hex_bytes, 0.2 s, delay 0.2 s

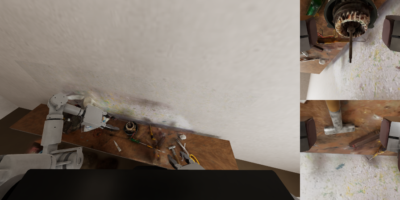R 207 900 220, -28 71 65, -96 -15 -24, 101. L -297 791 449, 62 77 13, -21 0 98, 102. Base. Camera 960, 0 73 69, 100 0 0

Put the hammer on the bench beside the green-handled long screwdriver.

7C880B8017FE7F380D01380080080080080080001B7FF8007ED
